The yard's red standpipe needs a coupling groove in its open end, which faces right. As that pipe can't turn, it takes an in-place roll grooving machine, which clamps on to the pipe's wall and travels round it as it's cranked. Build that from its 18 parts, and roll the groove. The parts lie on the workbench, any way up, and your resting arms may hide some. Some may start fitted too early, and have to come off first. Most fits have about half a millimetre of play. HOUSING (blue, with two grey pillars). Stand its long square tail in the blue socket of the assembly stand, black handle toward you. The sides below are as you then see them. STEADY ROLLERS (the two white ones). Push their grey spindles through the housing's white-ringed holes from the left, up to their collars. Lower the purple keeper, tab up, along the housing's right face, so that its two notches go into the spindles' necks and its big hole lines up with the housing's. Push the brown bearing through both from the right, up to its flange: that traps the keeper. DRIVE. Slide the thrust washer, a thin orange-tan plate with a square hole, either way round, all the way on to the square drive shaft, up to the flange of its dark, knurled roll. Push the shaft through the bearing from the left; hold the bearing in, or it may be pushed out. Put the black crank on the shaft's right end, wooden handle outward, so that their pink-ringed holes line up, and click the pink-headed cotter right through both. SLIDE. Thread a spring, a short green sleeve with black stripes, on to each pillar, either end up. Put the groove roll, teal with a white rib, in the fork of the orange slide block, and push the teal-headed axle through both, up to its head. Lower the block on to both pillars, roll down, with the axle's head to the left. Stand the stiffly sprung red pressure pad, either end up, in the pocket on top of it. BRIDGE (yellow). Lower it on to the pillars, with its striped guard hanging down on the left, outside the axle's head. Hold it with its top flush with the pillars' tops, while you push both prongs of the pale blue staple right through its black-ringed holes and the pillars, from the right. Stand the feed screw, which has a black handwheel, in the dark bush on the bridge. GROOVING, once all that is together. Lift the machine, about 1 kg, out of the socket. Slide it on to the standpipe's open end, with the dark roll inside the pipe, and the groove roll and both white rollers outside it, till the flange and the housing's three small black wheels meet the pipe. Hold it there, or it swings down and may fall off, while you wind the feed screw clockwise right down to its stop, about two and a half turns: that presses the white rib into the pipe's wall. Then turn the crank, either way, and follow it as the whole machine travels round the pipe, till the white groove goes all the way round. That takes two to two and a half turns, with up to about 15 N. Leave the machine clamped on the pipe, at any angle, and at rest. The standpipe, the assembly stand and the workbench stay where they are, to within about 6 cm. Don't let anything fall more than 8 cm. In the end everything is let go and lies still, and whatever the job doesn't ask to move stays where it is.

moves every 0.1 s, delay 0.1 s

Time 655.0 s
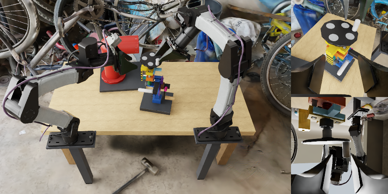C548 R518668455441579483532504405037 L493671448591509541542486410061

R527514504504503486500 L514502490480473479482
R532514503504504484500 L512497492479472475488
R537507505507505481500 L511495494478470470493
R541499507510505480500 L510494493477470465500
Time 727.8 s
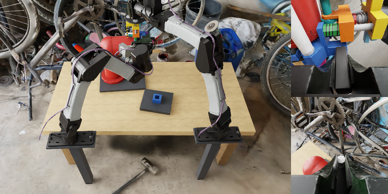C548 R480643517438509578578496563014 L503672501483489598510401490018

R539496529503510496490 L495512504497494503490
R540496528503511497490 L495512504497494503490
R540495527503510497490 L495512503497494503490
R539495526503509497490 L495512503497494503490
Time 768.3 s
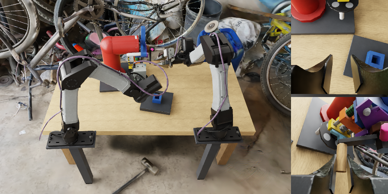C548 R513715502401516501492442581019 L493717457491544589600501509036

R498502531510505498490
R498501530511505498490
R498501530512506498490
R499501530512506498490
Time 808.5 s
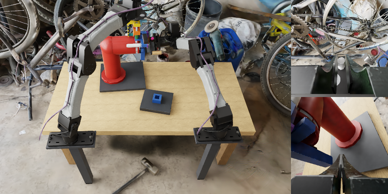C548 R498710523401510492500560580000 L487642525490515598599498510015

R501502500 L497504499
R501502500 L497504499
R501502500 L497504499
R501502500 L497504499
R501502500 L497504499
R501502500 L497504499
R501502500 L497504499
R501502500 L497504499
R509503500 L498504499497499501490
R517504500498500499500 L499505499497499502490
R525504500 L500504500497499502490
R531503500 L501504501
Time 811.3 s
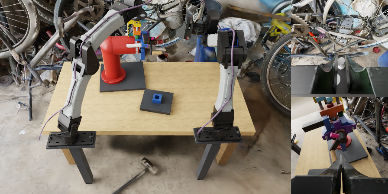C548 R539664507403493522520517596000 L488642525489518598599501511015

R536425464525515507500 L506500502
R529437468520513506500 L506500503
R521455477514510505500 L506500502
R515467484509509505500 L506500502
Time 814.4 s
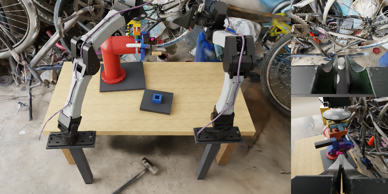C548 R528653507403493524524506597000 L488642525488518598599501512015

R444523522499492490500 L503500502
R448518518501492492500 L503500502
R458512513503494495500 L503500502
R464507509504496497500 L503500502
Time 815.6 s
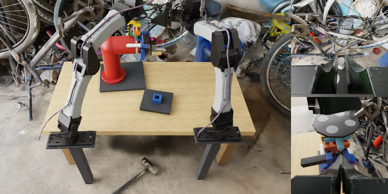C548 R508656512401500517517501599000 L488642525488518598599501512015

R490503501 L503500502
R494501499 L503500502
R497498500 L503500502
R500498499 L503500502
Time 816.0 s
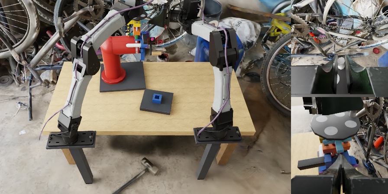C548 R506657513401500515515500599000 L488642525488518598599501512015

L503500502
L503500502
L503500502
R499501499 L503500502
R497501499499500500500 L503500502
R495501499 L503500502
R494501498 L503500502
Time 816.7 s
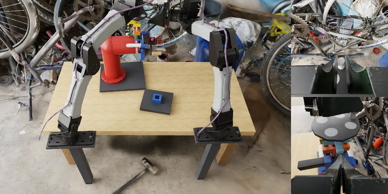C548 R506656512401500515515500599000 L488642525488517598599501512015

R493501497499499500500 L503500502
R493500498 L503500501
R494500498500499500500 L503500502
R493500497 L503500502
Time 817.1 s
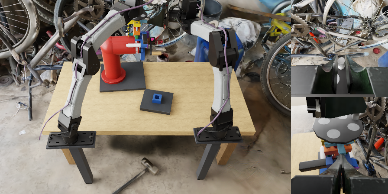C548 R504657512401500514514500599000 L488642525488517598599501512015

R491500495500498500500 L503500501
R490500494 L503500501
R489500493499497500500 L503500502
R487500493499497500500 L503500502
R488500493499497500500 L503500501
R488500493499497500500 L503500501
R488500493499497500500 L503500501
R488500493 L503500501
R488500493 L504500501
R488500493 L504500501
R489500494 L504500501
R491500494 L505500501
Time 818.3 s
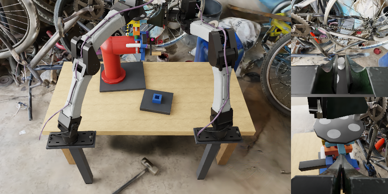C548 R503657511401500513513500599000 L487642525486517598599501513015

R493500495 L506500501500503498490
R493500495 L506500501500503498490
R493500495 L506500501500503498490
R494500495 L506500501500503498490
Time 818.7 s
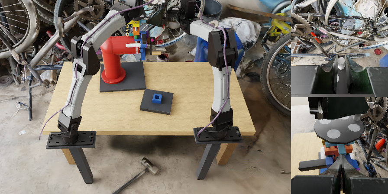C548 R503656511401500513513500599000 L487642525486517598599501514015

R494500495 L506500501500503498490
R494501495 L506500501500503498490
R494501495 L506500501500503498490
R494501495 L506500501500503498490
R494501495 L506500501500503498490
R494500495 L506500501500503498490
R494500495 L506500501500503498490
R493500494 L507500501500503498490
R493500493 L509500500501504498490
R492500493500497500500 L510500500501504497490
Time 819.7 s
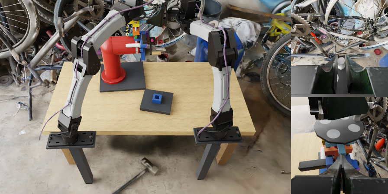C548 R503656511401500513513500599000 L487642525486517598599501514015

R492501492500497500500 L511500500501504497490
R491501492500497500500 L512501499500505498490
R491501492500497500500 L513501499500505497490
R491501492500496500500 L514502499500505497490
R490501491499496500500 L515501499500506497490
R490501491499496500500 L515501499501506497490
R490501491499496500500 L515501499501506497490
R490501492499496500500 L515502499500506497490
R491501492499497500500 L514502499500506498490
R491501492499497500500 L515502498500506498490
R491502492499497500500 L515502498500506497490
R491501492499497500500 L514502498500506498490
R491501492499497500500 L514502498500506498490
R491501492499497500500 L515502498500506498490
R491502492499497500500 L515502498500506498490
R491502492499497500500 L514502498500506498490
R491502492499497500500 L514502498500506498490
R491501492499497500500 L515502498500506498490
R491501492499497500500 L515502498500506498490
R491502492499497500500 L514502498500506497490
R491502492499497500500 L514502499500506498490
R491502492499497500500 L514502499500506498490
R491502492499497500500 L515502498500506497490
R491502492499497500500 L515502498500506497490
R491501492499497500500 L515502498500506498490
R491501492499497500500 L514502498500506498490
R491502492499497500500 L515499499501506497490
R491502492499497500500 L516496499502506496490
R491502492499497500500 L516495499503506496490
R491501492499497500500 L517493498503506495490
R491501492499497500500 L516494498503506495490
R491502492499497500500 L516494498503506496490
R491502492499497500500 L516494498503506495490
R491501492499497500500 L516494498503506495490
R491502492499497500500 L516494498503506496490
R491501492499497500500 L516494498503506496490
R491501492499497500500 L516494498503506495490
R491502492499497500500 L516494498503506495490
R491501492499497500500 L516494498502506496490
R491501492499497500500 L516494498502506496490
R491502492499497500500 L516494498503506495490
R491502492499497500500 L516494498503506496490
R491502492499497500500 L516494498502506496490
R491502492499497500500 L516494498502506496490
R491502492499497500500 L516494498502506496490
R491502492499497500500 L516494498503506496490
R491501492499497500500 L516494498503506496490
R491502492499497500500 L516494498502506496490
R491502492499497500500 L516494498502506496490
R491502492499497500500 L516494498503506496490
R491502491499497500500 L516494498502506496490
R491501492499497500500 L516494498502506496490
R491502492499497500500 L516494498502506496490
R491502492499497500500 L516493498503506496490
R491502492499497500500 L516494498502506496490
R493501493 L510497498501504498490
R494501495 L504500498500502500490
R496501497499498500500 L500499499500501500540
R497501498499499500500 L496497499500500500540
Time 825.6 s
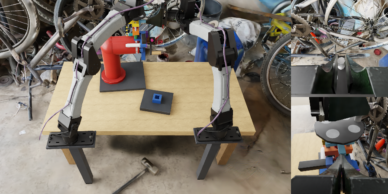C548 R502656511401500512512499599000 L488643525487518597599502513022

R498502497 L496496499500500500537
R499501497 L487481500504497498508
R500502498 L486474497504496499500
R501502499 L485467494505495499500
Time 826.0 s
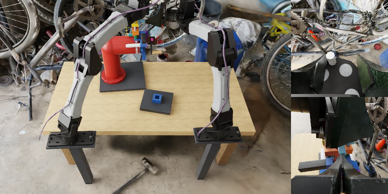C548 R502656511401500512512499599000 L491646525489521597599505510059

R503502501499501500500 L478447495512491500500
R505502503 L472428497520487501500
R508501506499503500500 L462419499523485508500
R511501508499504500500 L451411500525484513500
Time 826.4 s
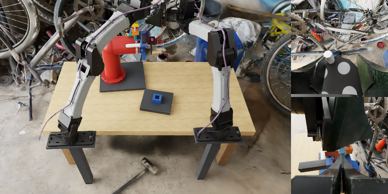C548 R502656511401500512512499599000 L492645524487520597598514511060

R515501511499506500500 L430425504519487517500
R519501514500507500500 L411445507510490519500
R524501519499509500500 L396470503499494510500
R530502523499511500500 L385486498490496502500
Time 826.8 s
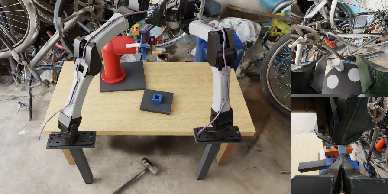C548 R502656512401500513513499599000 L481644528484515598594533511060

R536505524497513499514 L389500492488496492500
R540508523495515498513 L392509487487494487500
R557516525489522496523 L388515485490488487500
R571524525484528495512 L374522485490480491500
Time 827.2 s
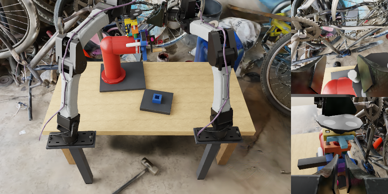C548 R508661516402503522522506597021 L470648527509526596599506489063

R590526521481534493520 L366534485485469502500
R601520517482538493513 L357547484477461513500
R601513511485537493521 L355546486476459520500
R596513508486534493513 L354544488477458525506
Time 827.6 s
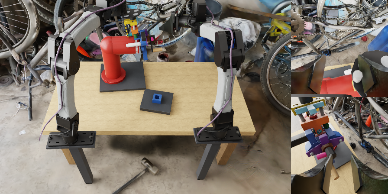C548 R531669521414517549551521583046 L470650527518527595598487485065

R581511504489528494508 L355543487478459528500
R571511502491524495500 L356542487478460530500
R556506499495518496500 L356542487478460530500
R546499498499514497500 L356542487478460531500
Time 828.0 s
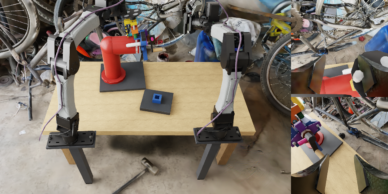C548 R545674522425525561566526571050 L470650527518527595598485486065

R536494497501510498500 L356541487478460531500
R530492496502508498500 L356541487478460531500
R527491496502507499500 L356541487478461531500
R526491496502507499500 L356541487478461531500
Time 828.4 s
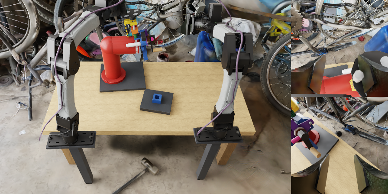C548 R547674523427526563568526568050 L470650527518527595598484486065

R526491496502507499500 L356541487479461532500
R526491496502507499500 L356541487479461532500
R522490497503506499500 L356541487479461532500
R513493498502503499500 L356541487479461532500
R504499499 L356541487479461532500
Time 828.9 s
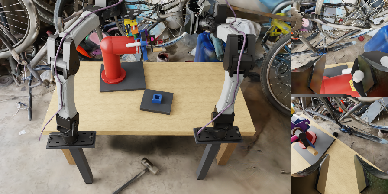C548 R554671522431525568573523565050 L470650527518527595598484486065

R500504500 L356541487479461532500
R500504500 L356541487479461532500
R500504500 L356541487478460532500
R500504500 L356541487479460532500
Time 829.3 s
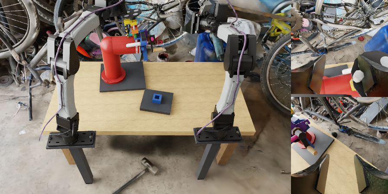C548 R554671521431526568573523565050 L470650527518527595598484486065

R500503500 L356541487479461532500
R500502501 L356541487479461532500
L356541487479460532500
L356541487479460532500
L356541487479461532500
L356541487479461532500
L356541487479460532500
R500500500 L500500500500500500500
hold
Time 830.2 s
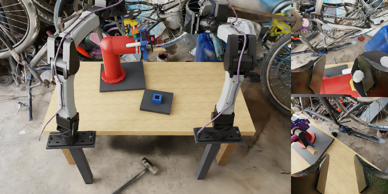C548 R554672521431526568573523565050 L470650527518527595598484486064

L491501502
L484503503499496504500
L479503502499495505500
L477503502499495505500
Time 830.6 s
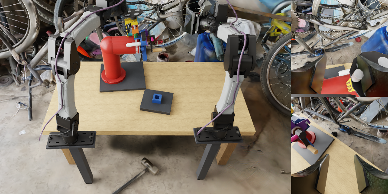C548 R554672521431526568573524564050 L472650528520526595597481485061

L477503501498495505500
L478503501498495505500
L481503500499496505500
R496498501506499495500 L481503500498496505500
R493497501511499490500 L483503500498496505500
R483496497520497481500 L484503500499496505500
R474494492527496474500 L485502500499497505500
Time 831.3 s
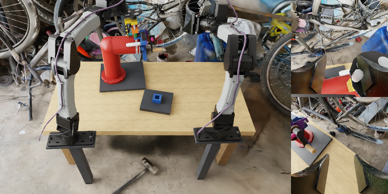C548 R554673522433528569574515566050 L472650528520526595597481485061

R461487483536492467494 L485502500499497504500
R456474480545491463494 L485502499499497504500
R457467478549491462494 L485502499499496504500
R459465477551492462500 L485503499499496504500
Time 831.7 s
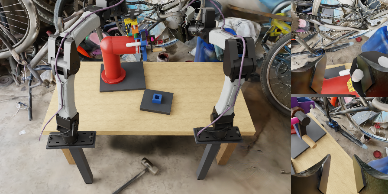C548 R537675512432530567557464574043 L472650528520526595597481485061

R462466476550493463500 L485503499499496504500
R463466474550494464500 L485503499498496504500
R464465471550495466500 L485503499499496504500
R464464468551495467500 L485502499499496504500
